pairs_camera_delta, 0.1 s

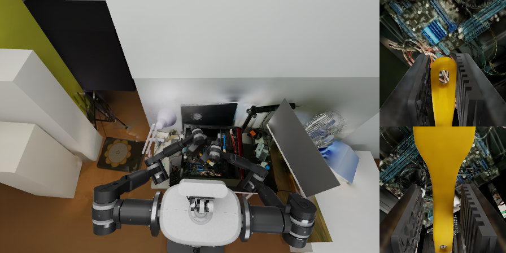R 103 210 1356, -15 40 91, -66 64 -39, 22. L 65 184 1377, 11 59 80, 66 -64 39, 15. Camera 1492, -1 -52 -85

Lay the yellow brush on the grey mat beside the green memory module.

R: position x=+0 y=+0 z=+0 grip=+15 | L: position x=+0 y=+0 z=+0 grip=-15
